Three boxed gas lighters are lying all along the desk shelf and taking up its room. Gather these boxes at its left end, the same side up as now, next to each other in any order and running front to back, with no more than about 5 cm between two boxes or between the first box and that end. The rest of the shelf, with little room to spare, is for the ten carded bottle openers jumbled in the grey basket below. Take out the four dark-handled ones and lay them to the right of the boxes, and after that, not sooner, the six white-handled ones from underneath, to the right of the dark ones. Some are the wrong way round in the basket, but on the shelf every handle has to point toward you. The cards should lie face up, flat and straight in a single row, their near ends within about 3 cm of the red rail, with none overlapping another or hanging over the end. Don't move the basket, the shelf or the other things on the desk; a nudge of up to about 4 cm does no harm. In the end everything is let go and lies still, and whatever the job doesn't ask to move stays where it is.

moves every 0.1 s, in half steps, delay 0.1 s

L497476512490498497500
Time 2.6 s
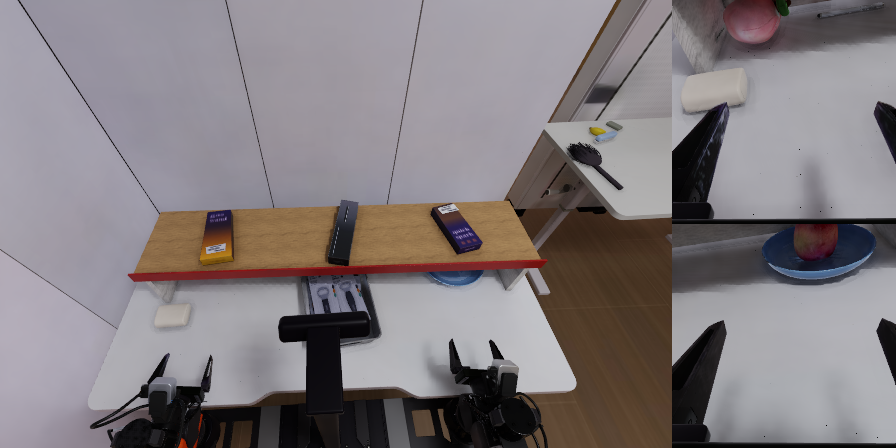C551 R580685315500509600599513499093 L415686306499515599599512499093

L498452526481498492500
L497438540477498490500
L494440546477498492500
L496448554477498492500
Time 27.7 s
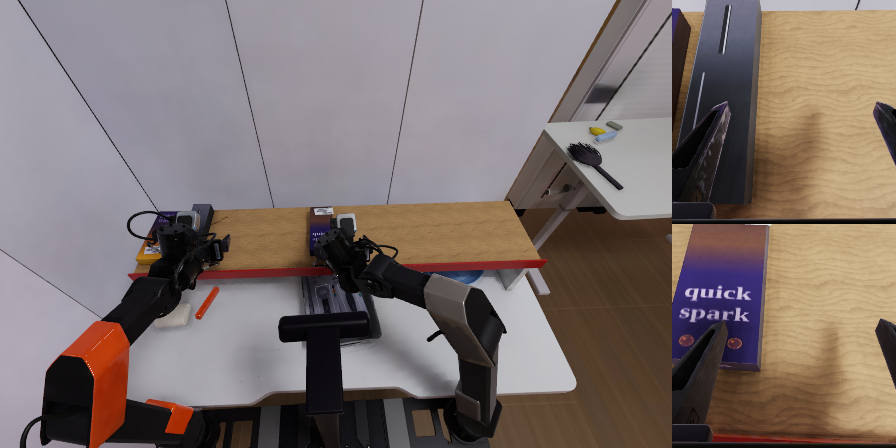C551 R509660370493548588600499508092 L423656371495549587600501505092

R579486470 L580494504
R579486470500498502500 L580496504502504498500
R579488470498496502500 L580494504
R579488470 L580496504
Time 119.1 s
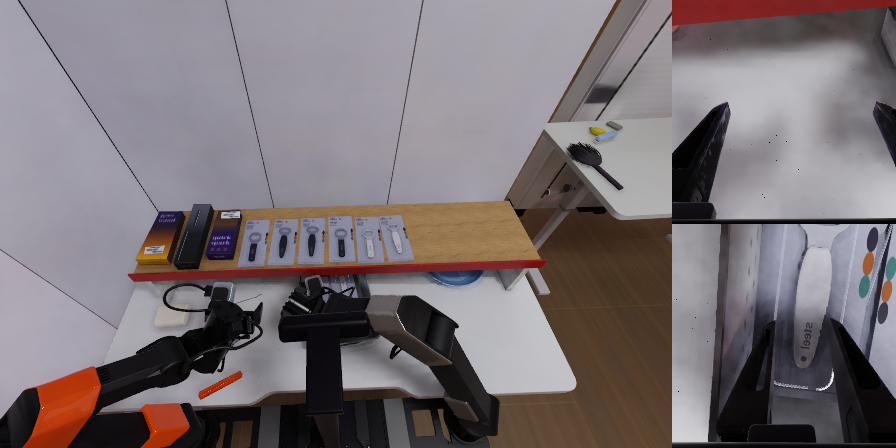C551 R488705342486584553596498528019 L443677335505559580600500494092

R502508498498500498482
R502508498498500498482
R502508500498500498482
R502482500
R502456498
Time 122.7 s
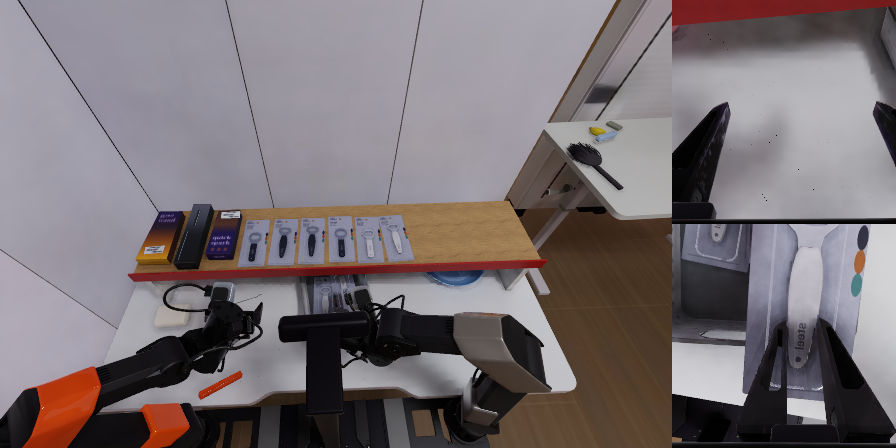C551 R517684322490583554597498523018 L443677335505559580600500494092

R557450489504504504490
R555448492
R554446500504504504490
R552442506504504506490
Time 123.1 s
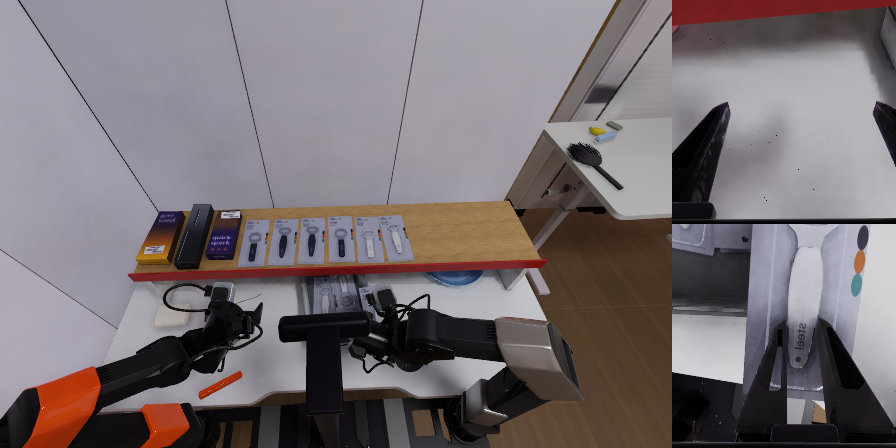C551 R528676319491583555598497521018 L443677335505559580600500494092

R551444516504504504490
R550444522504506504490
R547450536502508504490
R544454546502506504490
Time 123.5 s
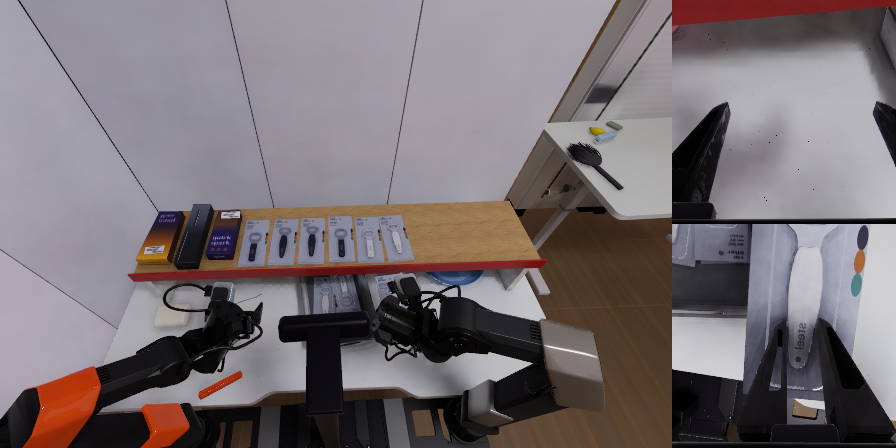C551 R538665322490582556598497521018 L443677335505559580600500494092

R544464558502508504490
R543472564502510504490
R541480569502512504490
R538484571500512502490
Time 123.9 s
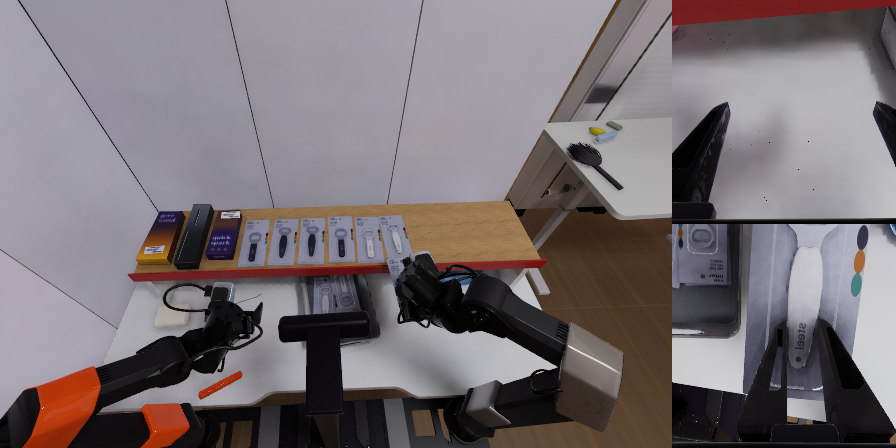C551 R545659332490582556598498520018 L443677335505559580600500494092

R538490573500510502490
R536494577500510500490
R536498577498510500490
R534500577498508500490
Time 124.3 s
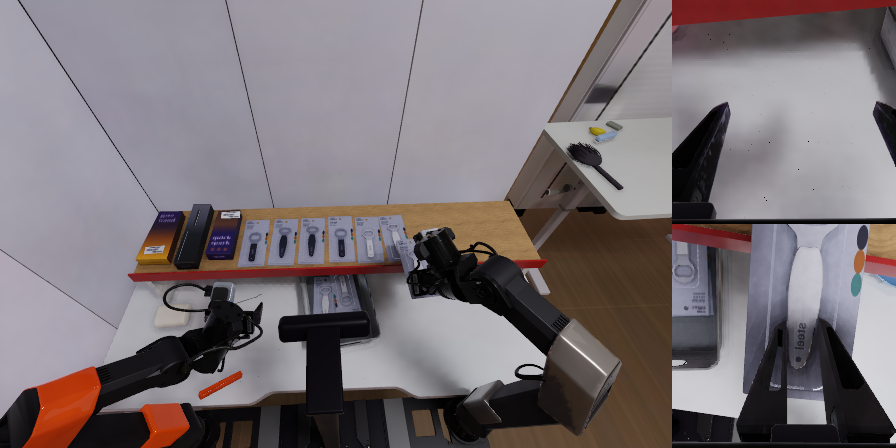C551 R551657343490582556598499518018 L443677335505559580600500494092

R534504579498508500490
R534508579498508500490
R534512577496508500490
R534514577496508500490
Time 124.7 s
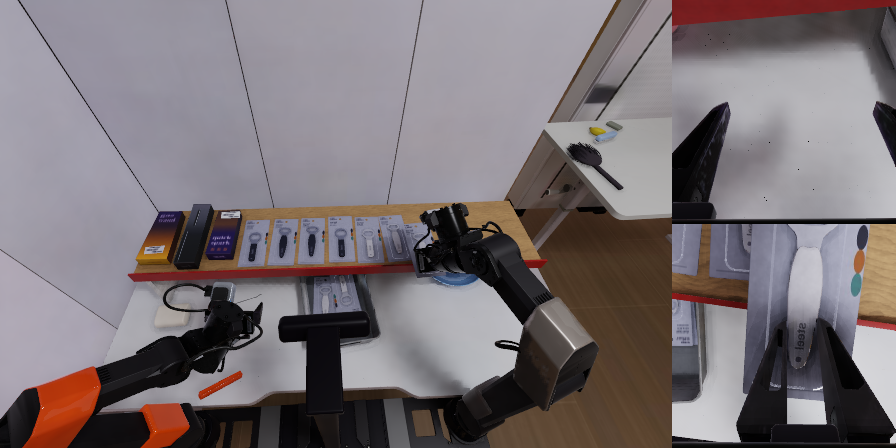C551 R557657358491583556599500516018 L443677335505559580600500494092

R532520577496506500490
R532526577496506500490
R527536564
R524544554
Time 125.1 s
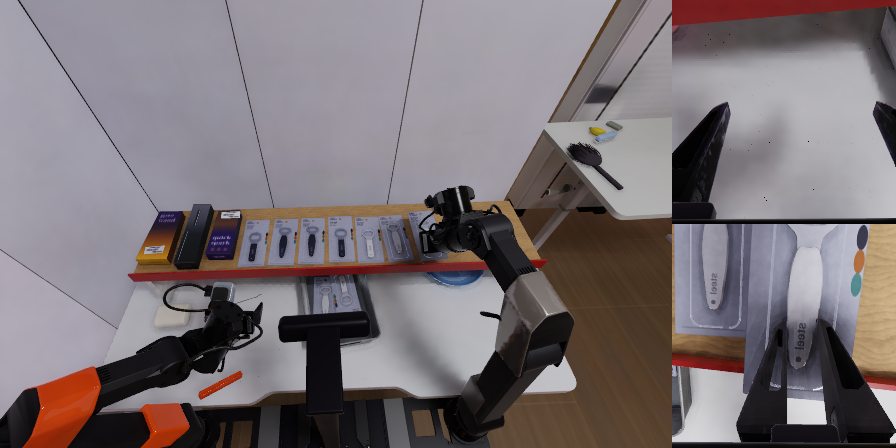C551 R561660369492583555599500514018 L443677335505559580600500494092

R516554529
R509560511
R506548498
R504528498
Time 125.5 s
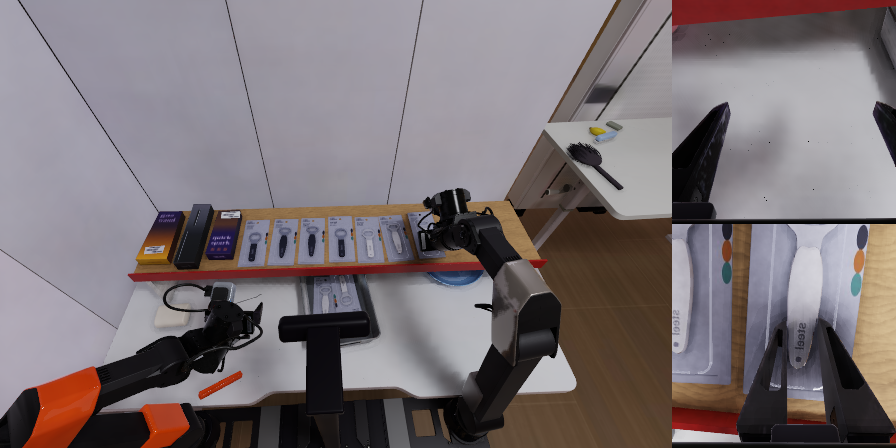C551 R563670375493584554599500513018 L443677335505559580600500494092

R504512500500500500515
R504508498498500498515
R504508498498500498511
R504506500
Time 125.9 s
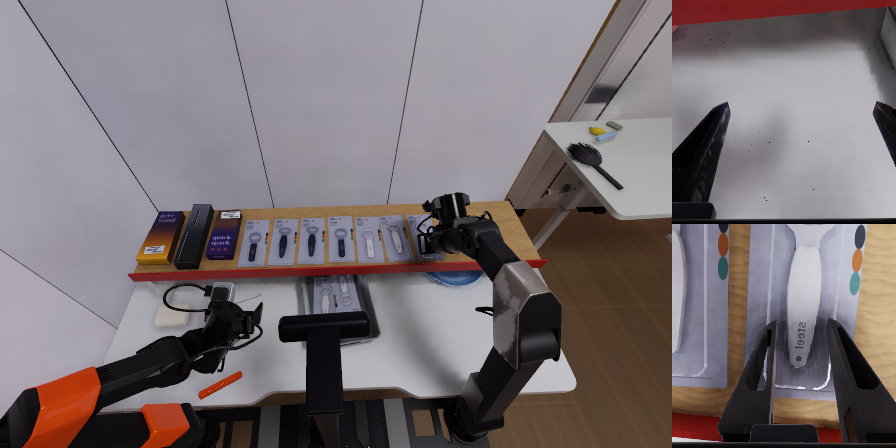C551 R563671374492583555599500514031 L443677335505559580600500494092

R504506500
R502506500
R502504500
R504490496
R505476490
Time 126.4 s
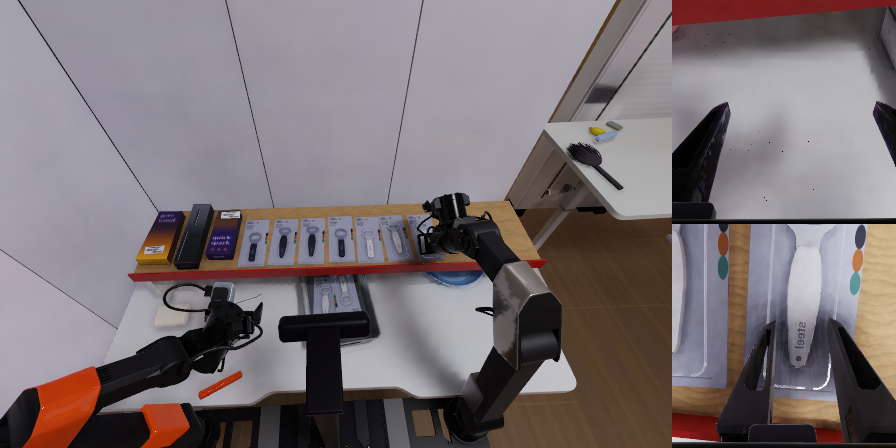C551 R563671374493583555599500514031 L443677335505559580600500494092

R504452480
R502430480
R501446490
R500472498
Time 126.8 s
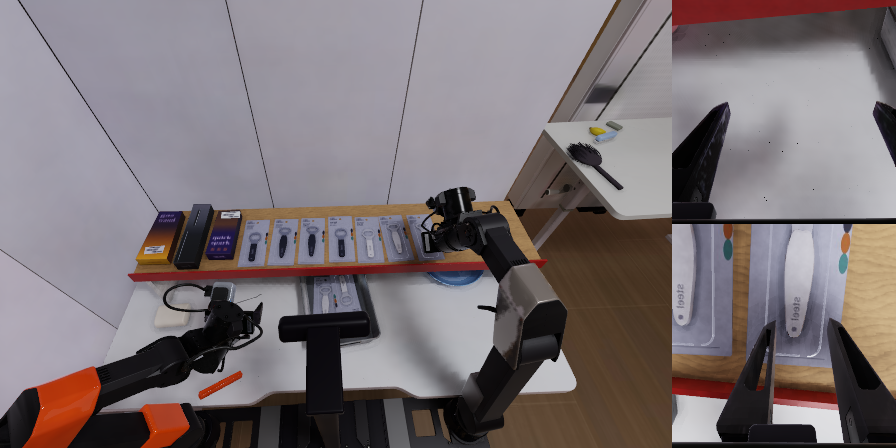C551 R564663371493584553599500514031 L443677335505559580600500494092

R500492500
hold
R500496500
R500496500
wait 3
R477502510504502500507
R454504518510504503507
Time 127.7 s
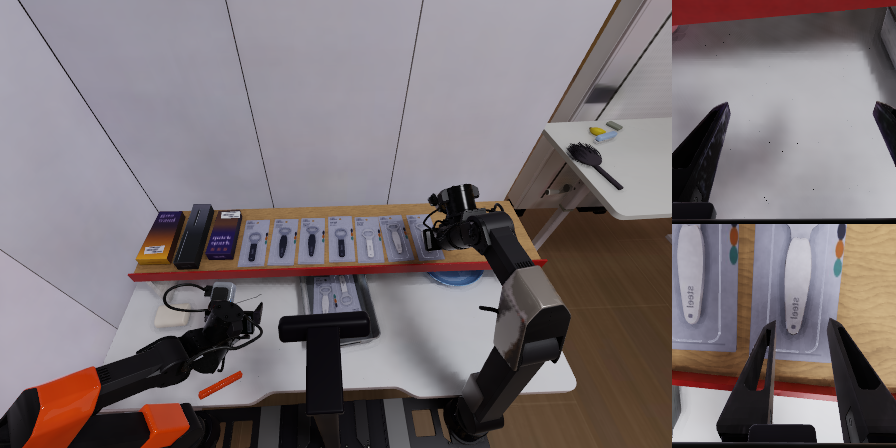C551 R564661371494583555599499512032 L443677335505559580600500494092

R434506525512500503500
R430510522510498501500
R428510524510500501500
R428512524510500501500
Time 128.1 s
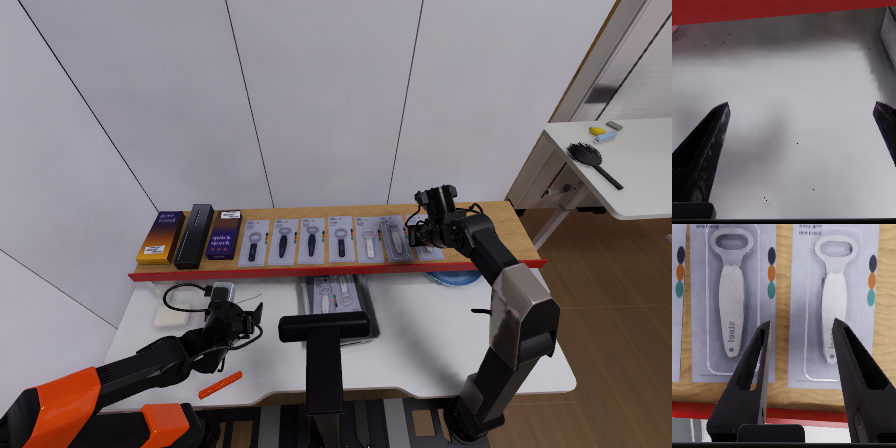C551 R554661376495578562600500509037 L443677335505559580600500494092

R434524523508498501500
R440532521508498501500
R463546509
R480552500
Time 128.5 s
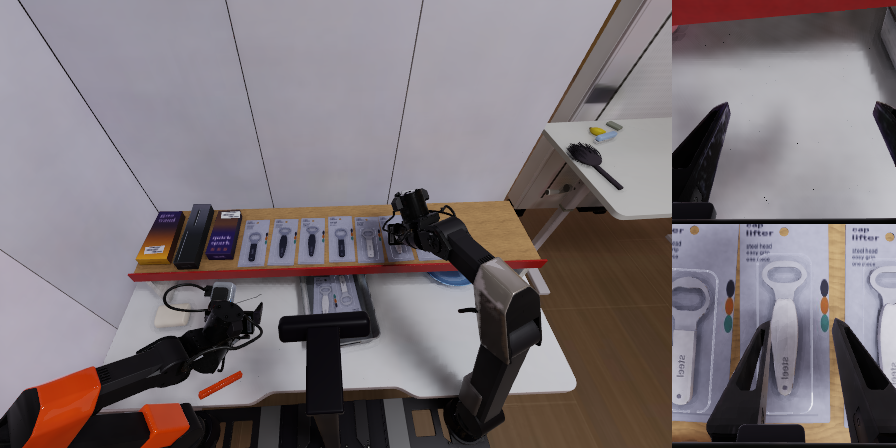C551 R543665380494573568600500509037 L443677335505559580600500494092

R494540498
R496524498
R496510500500500502462
R498508496500500500462
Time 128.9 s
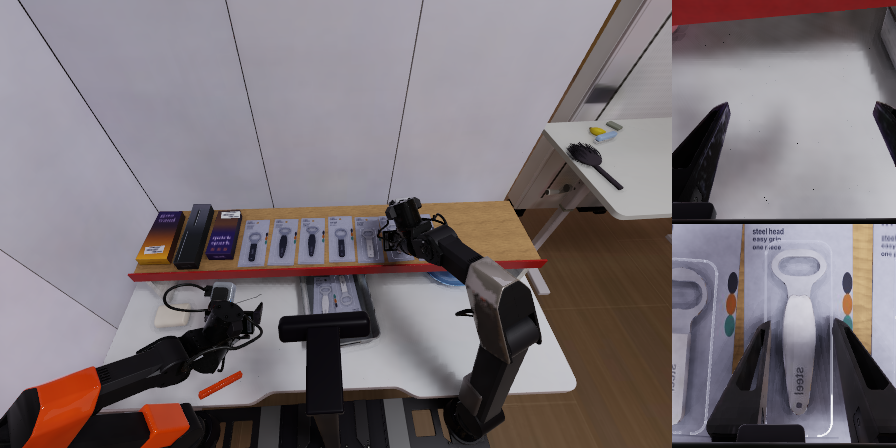C551 R542670381494573568600500509030 L443677335505559580600500494092

R498504496500500500477
R498506496498500500483
R498506498498500500483
R498506496498500500483
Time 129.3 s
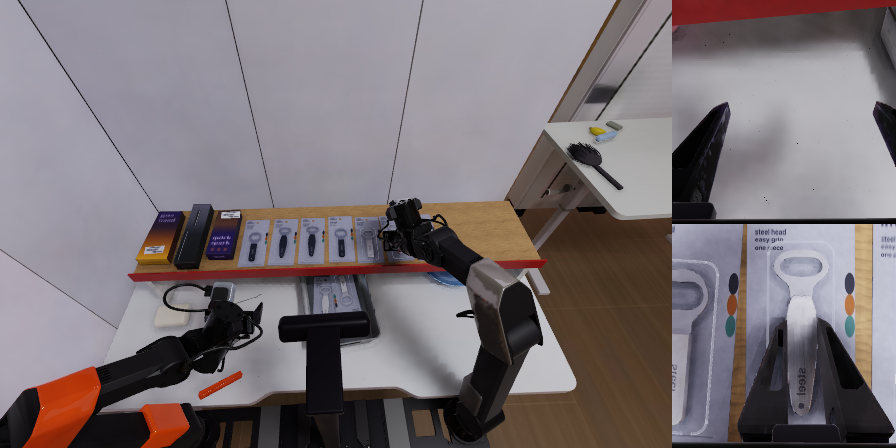C551 R542670381494573568600500508017 L443677335505559580600500494092

R498496496
R500484498498502500490
R502486500498506500490
R502494504500508500490
R500500506
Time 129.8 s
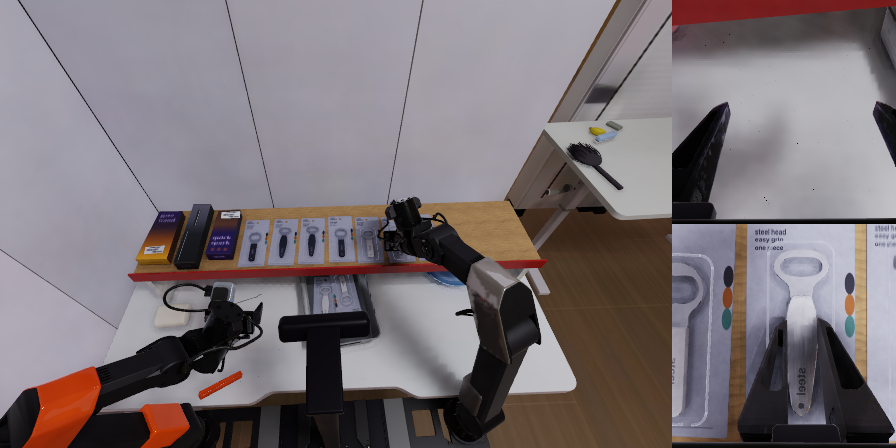C551 R543670380497575566600500505017 L443677335505559580600500494092

R500504504
R500506504
R500508502
R500504502502500500515
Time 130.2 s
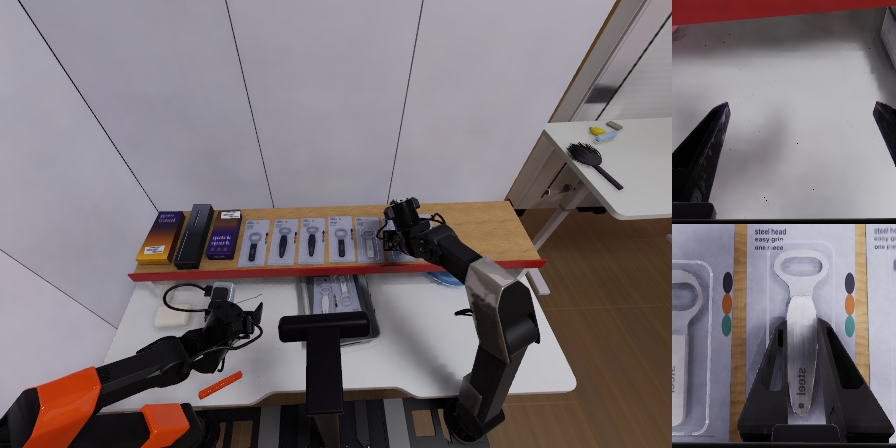C551 R543670380497574567600500504018 L443677335505559580600500494092

R500502500500500500515
R500502500500500500512
hold
hold
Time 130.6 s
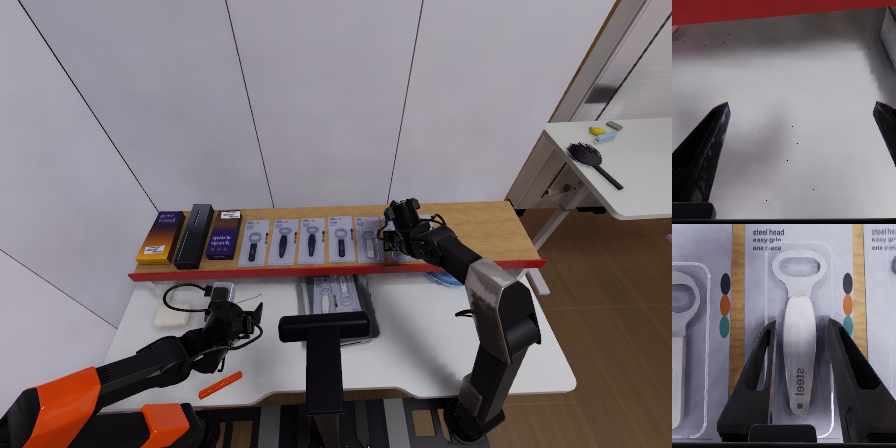C551 R543670380498573568600500504031 L443677335505559580600500494092

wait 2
R498488496
R499474490
R500448480
R498424478
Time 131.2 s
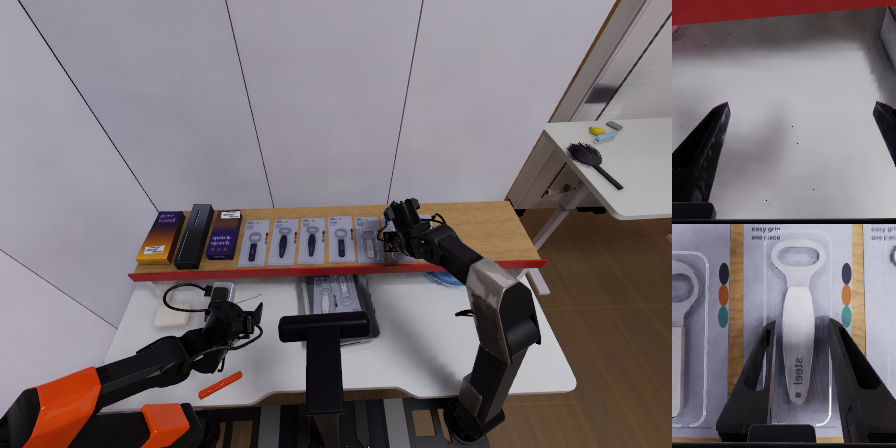C551 R543670378499576565600499504031 L443677335505559580600500494092

R497438490508500503500
R498462500508500503500
R500484502
R500492504
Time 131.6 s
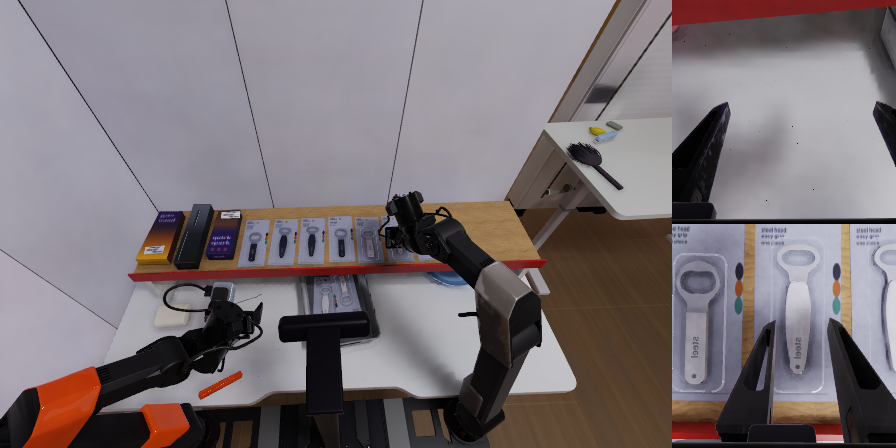C551 R543662376498575566600499504031 L443677335505559580600500494092

R500490504
R500488504
R500490502
R500494502
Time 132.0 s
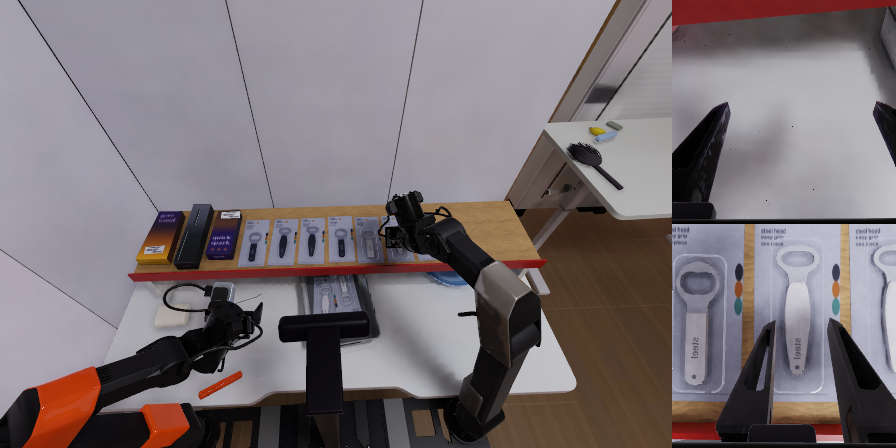C551 R543661376498575567600499504031 L443677335505559580600500494092

hold
hold
R520498482502496500540 L520504502
R537494463502490500540 L538508505500496500500
